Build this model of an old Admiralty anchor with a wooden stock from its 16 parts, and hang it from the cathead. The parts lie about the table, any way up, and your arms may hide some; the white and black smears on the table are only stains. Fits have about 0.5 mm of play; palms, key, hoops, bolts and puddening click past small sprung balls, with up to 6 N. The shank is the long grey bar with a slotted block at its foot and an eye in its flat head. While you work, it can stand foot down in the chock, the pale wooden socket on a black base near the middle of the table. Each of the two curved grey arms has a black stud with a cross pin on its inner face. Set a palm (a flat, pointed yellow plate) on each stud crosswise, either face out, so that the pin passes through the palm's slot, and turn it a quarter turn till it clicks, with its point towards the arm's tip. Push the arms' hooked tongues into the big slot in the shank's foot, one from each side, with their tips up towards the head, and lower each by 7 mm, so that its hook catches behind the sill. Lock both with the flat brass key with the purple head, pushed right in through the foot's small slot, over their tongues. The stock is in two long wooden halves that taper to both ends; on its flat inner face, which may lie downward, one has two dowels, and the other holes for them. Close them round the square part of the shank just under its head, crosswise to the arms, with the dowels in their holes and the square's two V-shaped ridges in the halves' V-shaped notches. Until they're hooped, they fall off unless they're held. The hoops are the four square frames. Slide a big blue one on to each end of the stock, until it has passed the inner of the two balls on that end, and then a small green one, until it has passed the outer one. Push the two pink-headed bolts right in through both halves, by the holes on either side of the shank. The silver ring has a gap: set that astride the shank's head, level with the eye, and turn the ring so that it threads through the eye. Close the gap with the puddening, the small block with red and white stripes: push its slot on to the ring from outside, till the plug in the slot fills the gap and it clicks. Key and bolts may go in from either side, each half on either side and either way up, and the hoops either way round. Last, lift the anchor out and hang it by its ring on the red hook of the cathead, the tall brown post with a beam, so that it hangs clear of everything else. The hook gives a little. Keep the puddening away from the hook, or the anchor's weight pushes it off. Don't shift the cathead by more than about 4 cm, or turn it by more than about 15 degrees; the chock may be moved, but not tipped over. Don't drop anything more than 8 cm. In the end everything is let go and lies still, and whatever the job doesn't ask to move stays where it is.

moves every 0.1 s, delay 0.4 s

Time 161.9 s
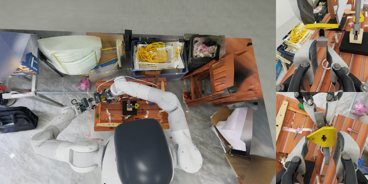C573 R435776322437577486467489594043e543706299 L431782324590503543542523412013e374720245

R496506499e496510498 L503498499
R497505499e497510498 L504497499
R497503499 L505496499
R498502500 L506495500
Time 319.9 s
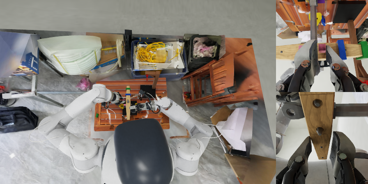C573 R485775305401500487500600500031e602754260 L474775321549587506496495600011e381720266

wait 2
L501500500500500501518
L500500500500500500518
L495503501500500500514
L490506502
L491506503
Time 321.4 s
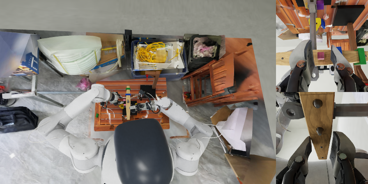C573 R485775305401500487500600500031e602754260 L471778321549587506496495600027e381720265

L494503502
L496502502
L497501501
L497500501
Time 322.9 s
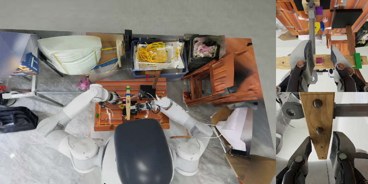C573 R485775305401500487500600500031e602754260 L468779322549587506496495600027e380719264

L504501500500500500479
L505500500500500500487
L505500500
L505500500
L505500500
L506499500
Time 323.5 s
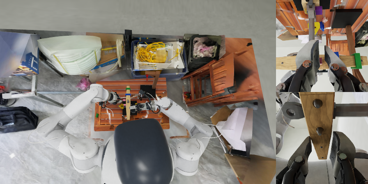C573 R485775305401500487500600500031e602754260 L468780322549587506496495600005e380720264

L506499501
L505499500
L505499500
L505498499
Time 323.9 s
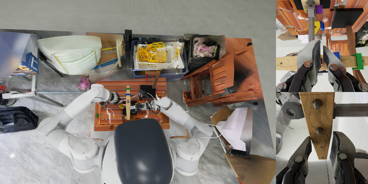C573 R485775305401500487500600500031e602754260 L470780322549587506496495600002e381721265

L504498499e500496503
L504498499
L504498499
L504498499
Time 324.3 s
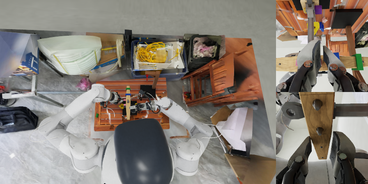C573 R485775305401500487500600500031e602754260 L470780323548587506495495600002e381721266

L504498499
L504498499
L504498499
R499500499499500499514 L492493499
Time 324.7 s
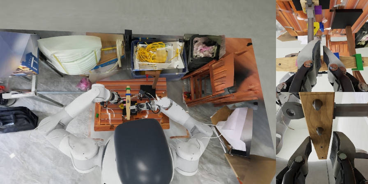C573 R485775305401500487500600500031e602754260 L470780323548587507496495600002e381720266

R499500499499500499513 L479488499500500500500
R514500501500500499510 L482492501501499502505
R528501504 L494496501
R536501507503500494500
R537501507504500490500
R537499507505500489500
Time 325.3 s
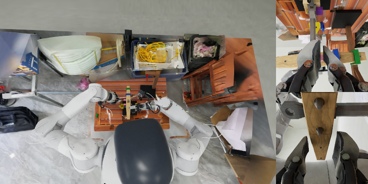C573 R485775304401501487501600499042e603753260 L465778322548587506495495600002e379717264

R522499504503500493500
R522499503504500491500
R530500503505500487500
R528498505505500489500e514486491
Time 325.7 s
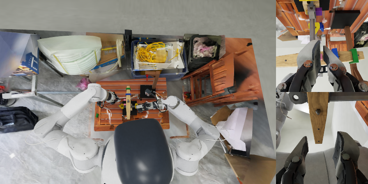C573 R499775306401510487510599503042e611747258 L465777322548587507495495600002e378716263

R525497504505500488500e511487492
R527499503506500485500
R528499504508500482500 Le499494502
R523498504508500482500 Le499494502
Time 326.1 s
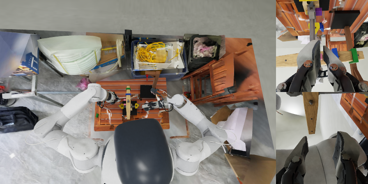C573 R510775308404526488525597509042e617740255 L465777322548588507495495600002e378716263

R519498504507499483500
R517500504507499483500
R515502504507500483500
R513504503507500483500
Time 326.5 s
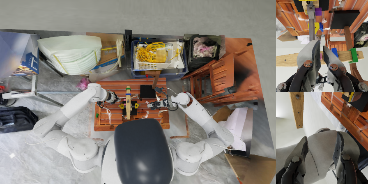C573 R520776309413548491546587516042e622734253 L465777323548588507495495600002e378715263

R513507504507499483500
R513510505507499482500
R514516508505499482500
R515520510503498482500
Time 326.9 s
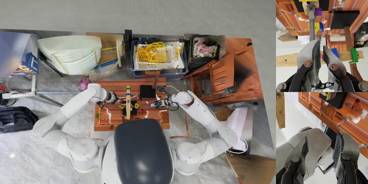C573 R527777311426567496564573523042e624729253 L465777323548588507495495600002e378715264

R511526515500499482500
R505529518499499482500
R500519511499499489500
R497519509499499490500
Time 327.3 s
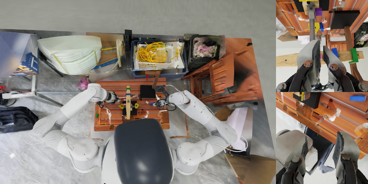C573 R534783314449586503582548531042e622728258 L465777323548588507495495600002e378715264

R497528513499500486500
R494526509499499489500 Le499495502
R496527507499499490500 Le499494502
R498529507499500489500e479498521
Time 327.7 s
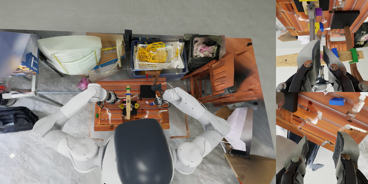C573 R536792320468595502590530532042e615730268 L465777323548588507495495600002e378715264

R497527504499500490500e480496520
R500521505500500491500
R500514503500500494500
R500512501499500496500
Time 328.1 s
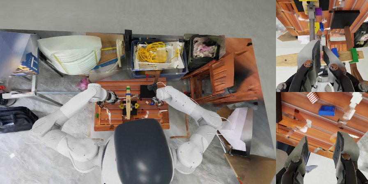C573 R533803324484599501593515533042e607732276 L465777323548588507495495600002e378713264

R502512501499500497500
R502512500499500497500e494495506
R502510499500500497500e495493507
R503507501500500497500
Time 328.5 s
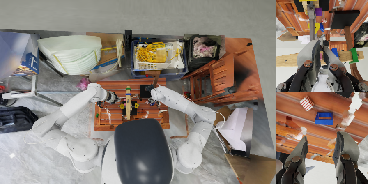C573 R532810326494600501594506533043e600732282 L465777322548588507495495600002e378713264

R502507500500501497500
R502508500
R501508500500500498500
R502506499
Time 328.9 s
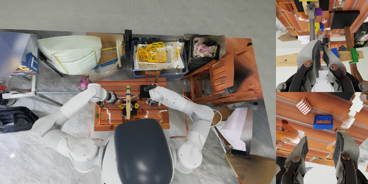C573 R532814326497600500594503534043e598731284 L465777322548588507495495600002e378713264

R501503499e498495503
R502502499e499495503
R503501501
R502501500
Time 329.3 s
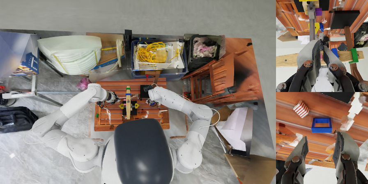C573 R532817326500600501594500534043e596731285 L465777322548588507495495600002e378713264

hold
hold
hold
hold
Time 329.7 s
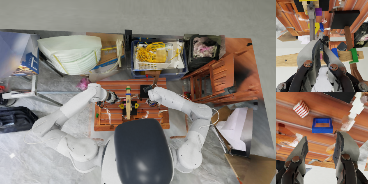C573 R532817326500600500594500534043e596730286 L465777322548588507495495600002e378713264

hold
R501510500499500499515
R501518500499500499515
R501521498499500500509
R501513497
R500511498
R499511499
R500511498
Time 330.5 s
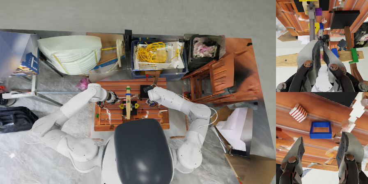C573 R533821326501600500594499533056e594732286 L465777322548588507495495600002e378713264

R500509498
R500508499
R500506499
R500506498
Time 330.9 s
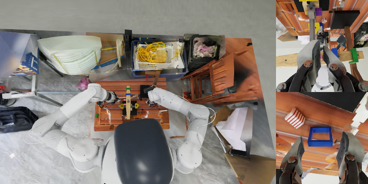C573 R533826326500600500594500533057e593734286 L465777322548588507495495600002e378713264

R499507498
R499507498
R500505499
R500502499
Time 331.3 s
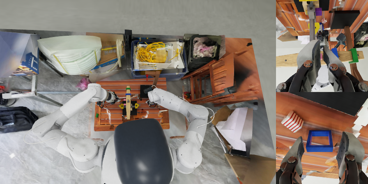C573 R533828326500600500594500533057e593735285 L465777322548588507495495600002e378713264

hold
hold
hold
hold
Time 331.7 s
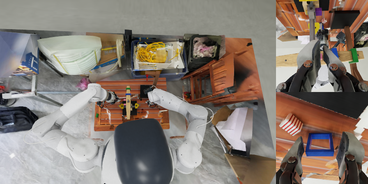C573 R533830326500600500594500533057e592736285 L465777322548588507495495600002e378713264

hold
R499501499500500500467
R499500499500500500467
R500500500500500500478
R500500500500500500482
R500500500500500500482
R500500500500500500482
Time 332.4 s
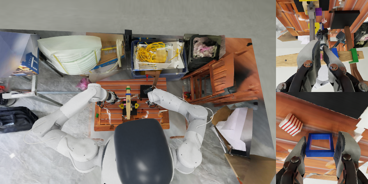C573 R533830326500600500594500533044e592736285 L465777322548588507495495600002e378713264

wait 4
R500487500 L500500499500500495526
R500474500500500501490 L501500499500501491526
R497465499499501508490 L500508496499500489517
R494463496498503514490 L503513494499500486500
R497472497499502512490 L501513493498500490500
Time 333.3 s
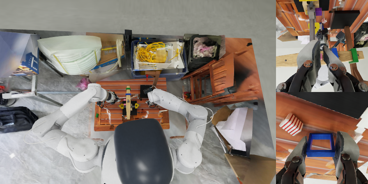C573 R533830325501600499594500533042e593736285 L465777322549587507496495600007e378713264

R493474493499502512490 L503516493498500491500
R488471485498502514490 L509518494500501488500
R490476487498502511490 L507519492499501490500
R489478484498502511490 L508518493498500490500
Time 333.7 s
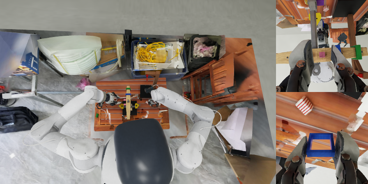C573 R532818323489599497594512531042e600732282 L467779321564577506496496600028e376714259

R486477479498502513490 L512518495499500488500
R487478479499501512490 L511519494499500489500e506511503
R485480478499501511490 L509515495498500492500e505507505
R483481475498502512490 L507511497499501494500
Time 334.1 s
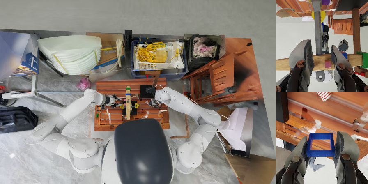C573 R528808318472596495592528528042e607731276 L470784319575566505497497600029e376718257

R482481474497502512490e511509479 L508508500500501493500
R482482473498502512490e509510479 L504507499499500496500
R481483473498502513490 L501505499
R482484472498501512490 L500502499
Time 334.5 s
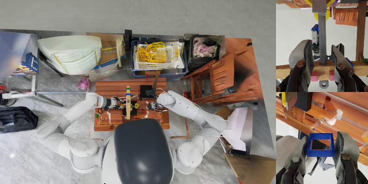C573 R521800309456589493586544525042e613732269 L475790317584554503497498600029e378723258

R481485472498502512490 Le499495504
R480485471497502512490 Le499494505
R481487472497501512490
R480487473498501512490
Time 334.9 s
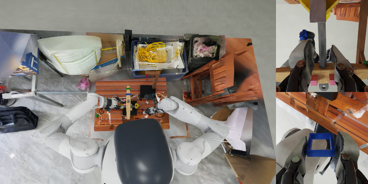C573 R514793299441580492577560521042e617735261 L477791317587550503497499600029e380725258

R479488472497502513490
R481489474497502512490
R480490476497502513490
R477488475497502515490
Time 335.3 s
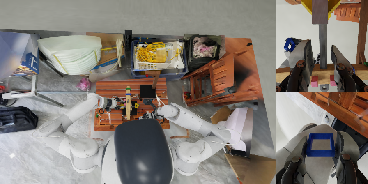C573 R506787289429570492568571518042e619736255 L477792316587550503497499600029e379723259

R484493480497501510490e498511487
R484494483496501511490e496512487 Le499494504
R478489486496503516490 Le499493505
R479492491496503518490
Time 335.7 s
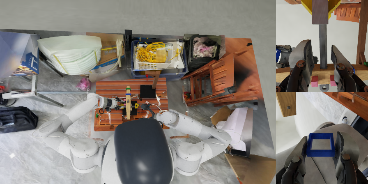C573 R497782280417555493553583514042e620738250 L477792316587550503498499600029e379723259

R481495495496503518490
R487498506496503515490
R491500510496502512490
R494501513497502510490
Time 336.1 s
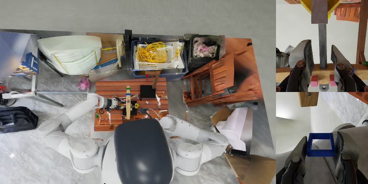C573 R488777272406533493532594510042e618743245 L477792316587550503497499600029e379722261

R497501509498502506490
R499501508499501503490
R499499508499501504490
R499499509500501504490
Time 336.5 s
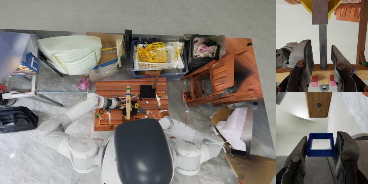C573 R482775274401512495511599505042e615749244 L477792316587550503497499600029e379722261

R499500509500501503490 Le500495504
R499500509499501503490 Le499494504
R500500509499501503490
R500500506
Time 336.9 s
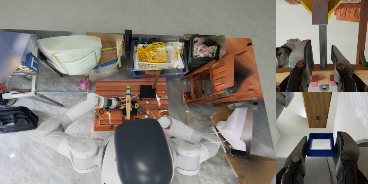C573 R482775277400505497505600503042e612751244 L477792316587550503497499600029e379721261

R500500503
R500499502
R500500502
R500500502
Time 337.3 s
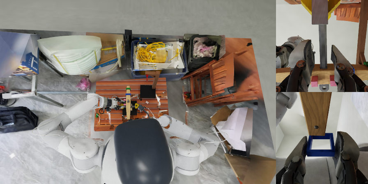C573 R481775279400501497501600502042e611753245 L477792316587550503497499600029e379720262

R501500502
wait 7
L507504501
L512507502500501501500
L514507500
L508504501
L506504500
L506505500
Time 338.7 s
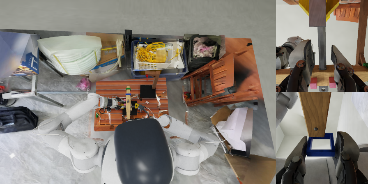C573 R481775280400500498500600502042e611753245 L478793317587550503497499600029e380721262

L508505499
L507505499
L506505499
L506505499
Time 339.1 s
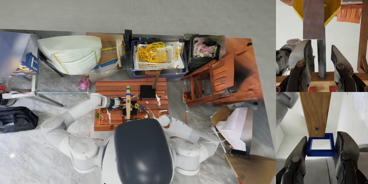C573 R481775280400500498500600502042e611753245 L481794317586550502498499600029e382723264

L505505498
L503503498
L501503498
L500502499
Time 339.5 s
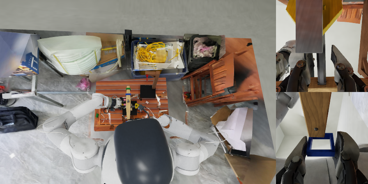C573 R481775280400500498500600502042e611753245 L484795318586550502498499600029e383725265

L500502498
L501502498
L501502498
L501501498
L500501498
L500502498
L501501498
L501501498
L500501498
L501501498
L501501498
L501501498
L501501498
L501501498
hold
L501500499499501500480
L500500500500501500480
L499500502500500500488
L499500502500499500494
